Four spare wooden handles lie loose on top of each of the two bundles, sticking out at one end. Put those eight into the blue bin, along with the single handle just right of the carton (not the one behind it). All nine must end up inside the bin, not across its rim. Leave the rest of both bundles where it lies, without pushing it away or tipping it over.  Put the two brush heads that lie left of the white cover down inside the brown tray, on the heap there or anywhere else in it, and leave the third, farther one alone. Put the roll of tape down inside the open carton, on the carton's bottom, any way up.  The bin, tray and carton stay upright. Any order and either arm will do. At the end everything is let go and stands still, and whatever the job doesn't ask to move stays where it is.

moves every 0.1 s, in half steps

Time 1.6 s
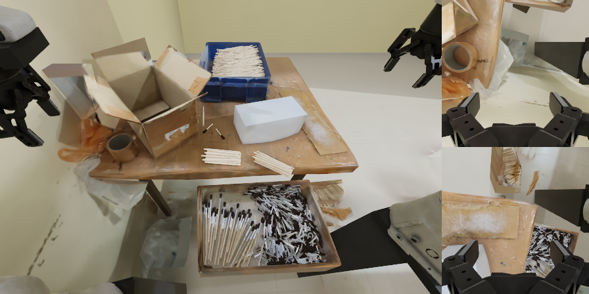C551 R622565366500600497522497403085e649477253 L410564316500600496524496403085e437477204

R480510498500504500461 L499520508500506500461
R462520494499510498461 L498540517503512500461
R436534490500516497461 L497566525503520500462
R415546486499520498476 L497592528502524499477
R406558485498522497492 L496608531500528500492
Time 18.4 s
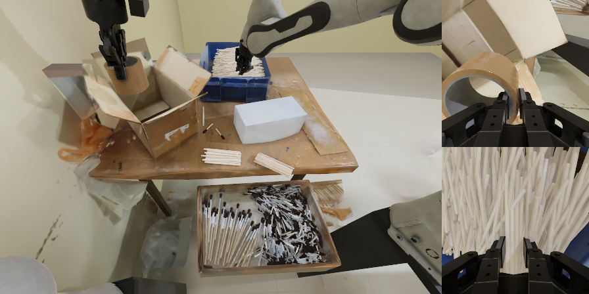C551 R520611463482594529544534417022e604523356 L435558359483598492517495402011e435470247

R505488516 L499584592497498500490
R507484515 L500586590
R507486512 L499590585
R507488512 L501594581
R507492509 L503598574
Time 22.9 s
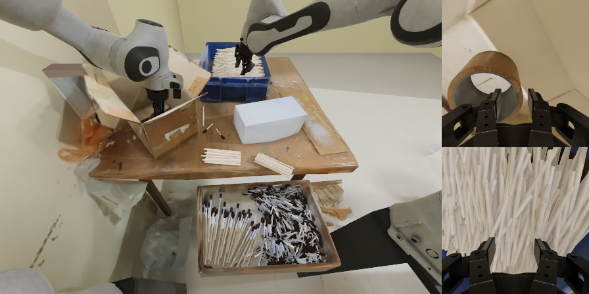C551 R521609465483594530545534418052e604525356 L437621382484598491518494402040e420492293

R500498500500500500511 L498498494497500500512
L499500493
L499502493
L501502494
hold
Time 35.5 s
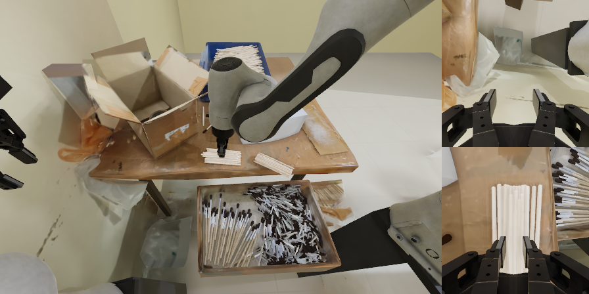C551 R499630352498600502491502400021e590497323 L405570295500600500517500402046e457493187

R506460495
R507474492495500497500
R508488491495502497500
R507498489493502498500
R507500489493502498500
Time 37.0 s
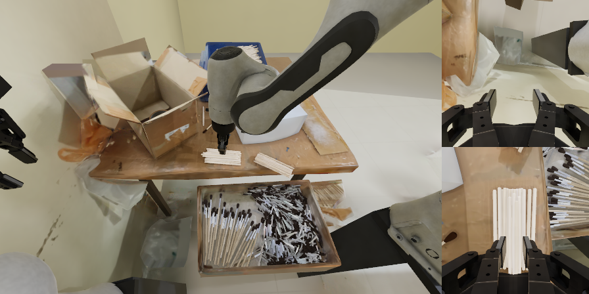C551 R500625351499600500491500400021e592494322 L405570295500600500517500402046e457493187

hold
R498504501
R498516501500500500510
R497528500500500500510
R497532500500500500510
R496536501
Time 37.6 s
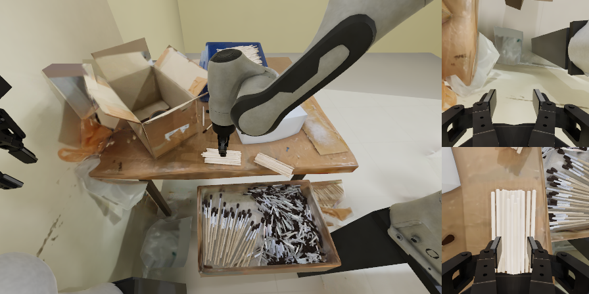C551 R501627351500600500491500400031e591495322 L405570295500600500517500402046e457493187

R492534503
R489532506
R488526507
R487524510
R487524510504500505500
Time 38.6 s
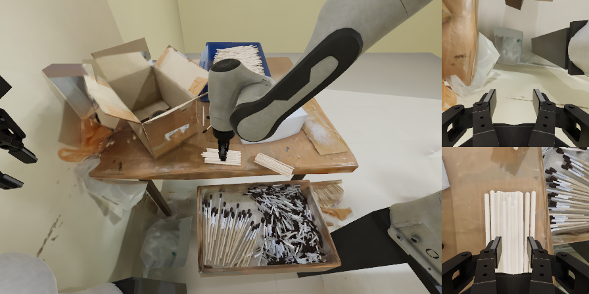C551 R501632350501600498491498400031e589498324 L405570295500600500517500402046e457493187

R490512510505500503500
R487512510505500503500
R489512509505500503500
R491512507
R494510505
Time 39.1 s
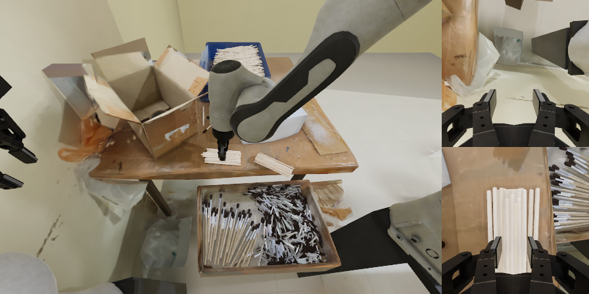C551 R500633351499600499491499400031e589498324 L405570295500600500517500402046e457493187

R496506501
R497500500
hold
hold
hold
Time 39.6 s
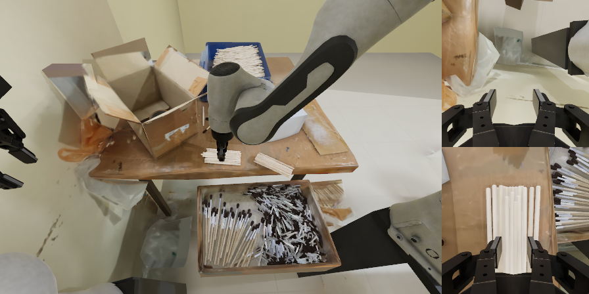C551 R499634351499600500491500400031e588499324 L405570295500600500517500402046e457493187

hold
hold
hold
hold
R501498502500500500490
R501496502500500500490
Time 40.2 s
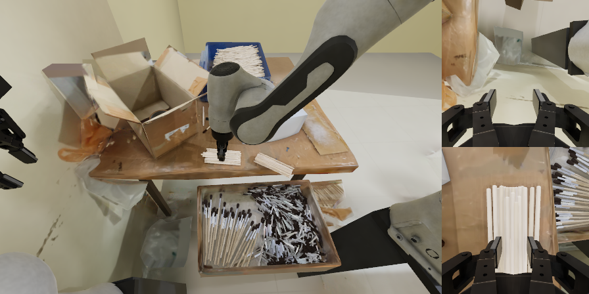C551 R499634352499600500491500400027e588499324 L405570295500600500517500402046e457493187

R501496502500500500490
R503498498
hold
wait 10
R503498498500500500495
R502498499500500500495
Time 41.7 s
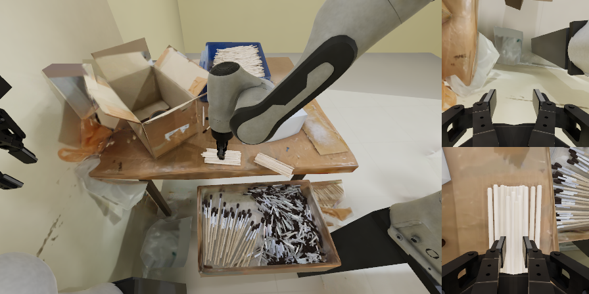C551 R499634352499600500491500400019e588499324 L405570295500600500517500402046e457493187

R502498499500500500495
hold
hold
hold
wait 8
R501478502
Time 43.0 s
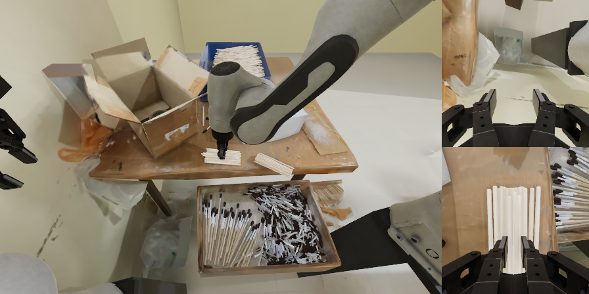C551 R499633351499600500491500400016e589498323 L405570295500600500517500402046e457493187

R502458503
R509432511
R516414518502502499500
R524404524503502498500
R527404527503504498500
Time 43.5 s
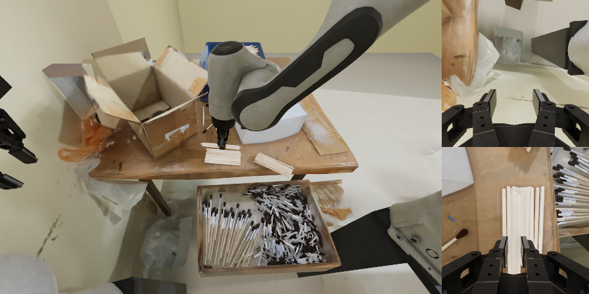C551 R500621355499600504490504401016e593493321 L405570295500600500517500402046e457493187

R529410530502504496500
R530416532502504496500
R529428543500502497500
R529438553500500497500
R528450567
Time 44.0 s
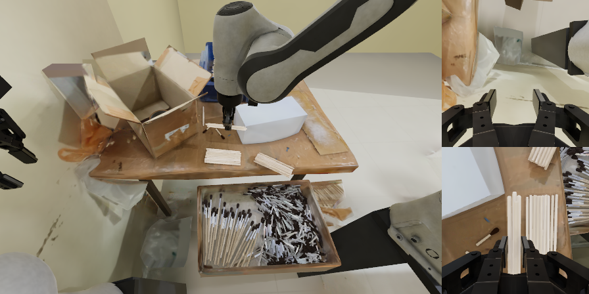C551 R505605364501600509486509401016e600486318 L405570295500600500517500402046e457493187

R525460577499496498500
R519468585499496498500
R515474590499496498500
R509480592499494498500
R506486595499494498500
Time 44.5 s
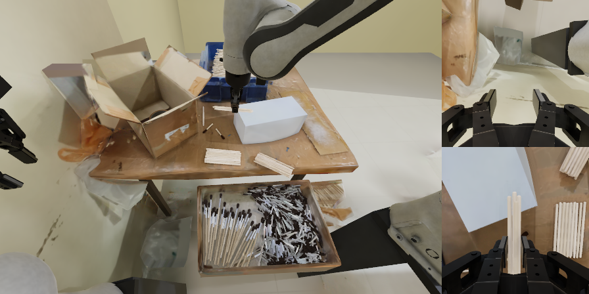C551 R511599380501599512486512402016e604485320 L405570295500600500517500402046e457493187

R503492597499492498500
R500500600499492498500
R500508602499492498500
R499512605499492498500
R498512607499492498500
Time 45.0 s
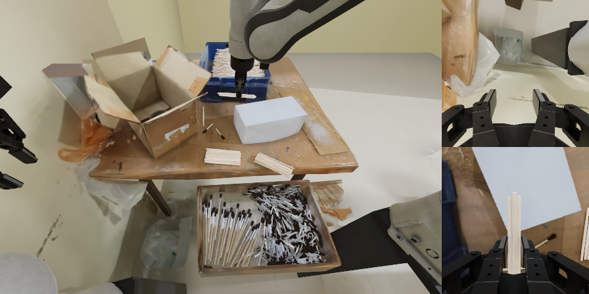C551 R515596397501599514488514402016e604487325 L405570295500600500517500402046e457493187

R499512608499492498500
R497510609500492500500
R497510609502490499500
R500510610502490499500
R500510610502490499500
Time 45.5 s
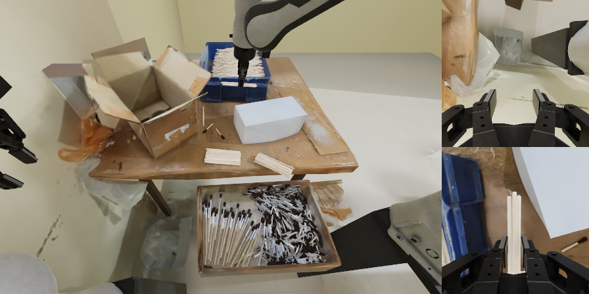C551 R518595415500599516490516402016e603493332 L405570295500600500517500402046e457493187

R502510608502490499500
R503512610502490499500
R503512610502490499500
R503512610504490499500
R503514610504490499500
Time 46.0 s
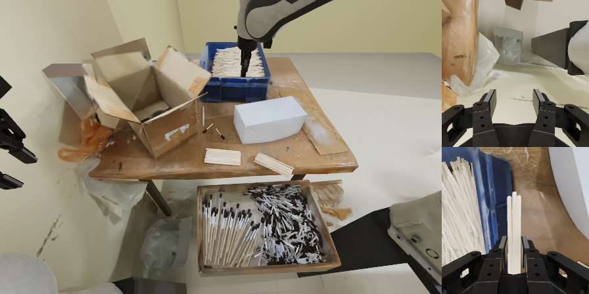C551 R522595433499598519492518402016e603499339 L405570295500600500517500402046e457493187

R503514610504490499500
R503518610503490500500
R504520612504490502500
R505530606504490502500
R502536596503490500500
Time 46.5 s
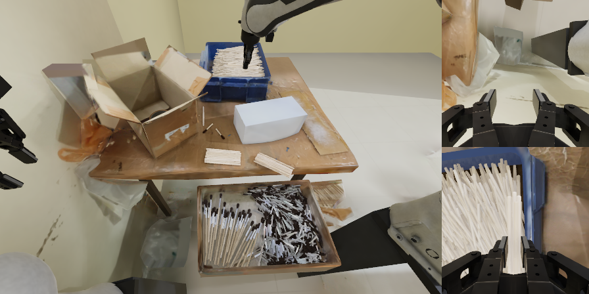C551 R526595451497597522494522403016e602508347 L405570295500600500517500402046e457493187

R497536577503492500500
R492542557502492499500
R488542543502492499500
R489542532502492499500
R491538527500492497500
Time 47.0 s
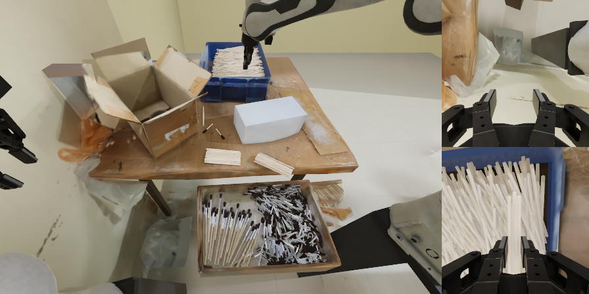C551 R527601459496597523494523403016e601517351 L405570295500600500517500402046e457493187

R491530525502492499500
R491528520502492499500
R491528515502492499500
R490530513502492499500
R490532513502492499500
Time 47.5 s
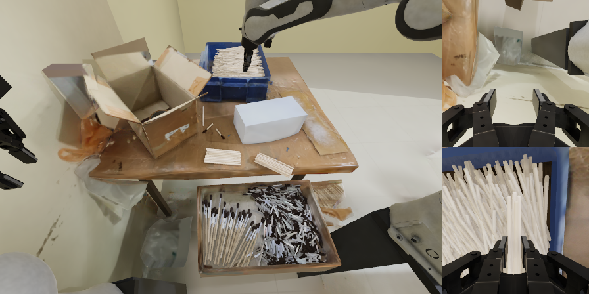C551 R527604460496597523494522403016e601520352 L405570295500600500517500402046e457493187

R490530513502492499500
R490526516502492499500
R490520516504492499500
R488516517504492499500
R488514514504492499500
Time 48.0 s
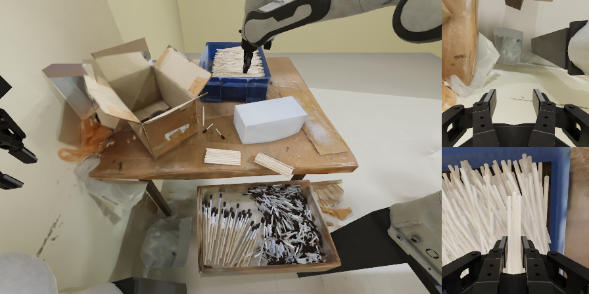C551 R527606460497597522495522403016e600521353 L405570295500600500517500402046e457493187

R488514514503492500500
R490514513503494500500
R490510510
R492506506
R493500501
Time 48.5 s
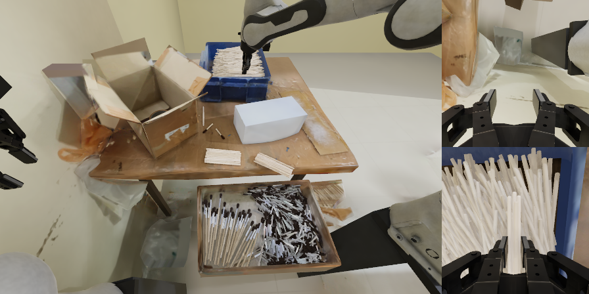C551 R526608462496597524498523403016e600524354 L405570295500600500517500402046e457493187

R496496498
R499494496
R502496496
R505498496
R505498496
R503498495
R503498495
R502498493
R502498493
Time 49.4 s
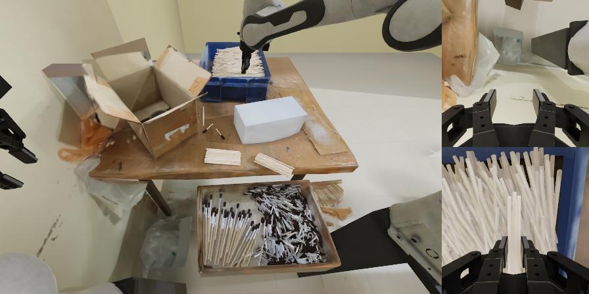C551 R525608462496597524498524403016e599524353 L405570295500600500517500402046e457493187

R502498493497500500526
R503498495497500500526
R503498495499500498525
R503498495499500498513
R503500495
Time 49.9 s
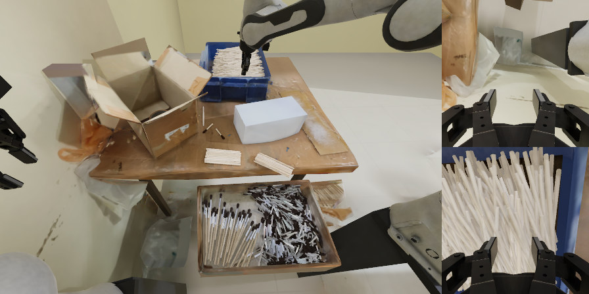C551 R525607462496597524498524403042e599524353 L405570295500600500517500402046e457493187

R503500495
R502502496
hold
hold
hold
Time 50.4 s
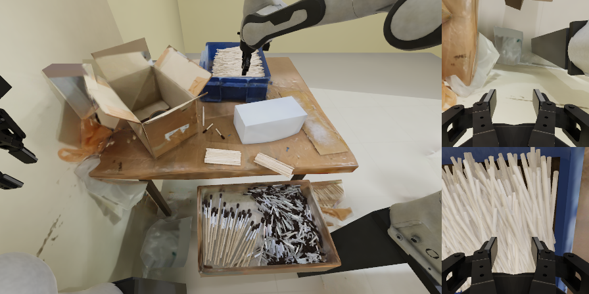C551 R526608461496597523498523403042e599523353 L405570295500600500517500402046e457493187

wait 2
R499478498
R498458497
R487444480499502506500
R475438461496504511500
R460454440495508517500
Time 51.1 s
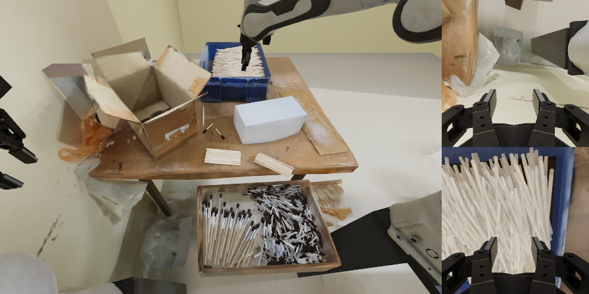C551 R524600460494597523497523403042e600519352 L405570295500600500517500402046e457493187

R452470423493510521500
R447490417495512522500
R446502415493512523500
R445508418493514523500
R445510421494514525500
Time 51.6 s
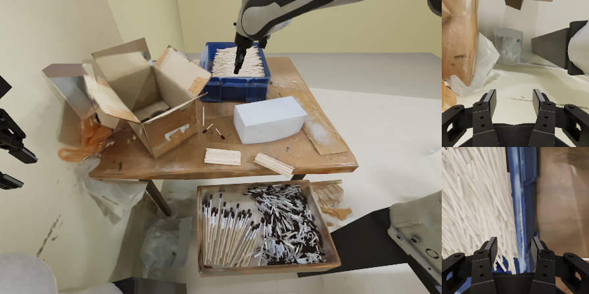C551 R514598445483597519489517402042e601509347 L405570295500600500517500402046e457493187

R443512425494514525500
R443512425494514525500
R442516426493514526500
R441516429493514526500
R442518434493514526500
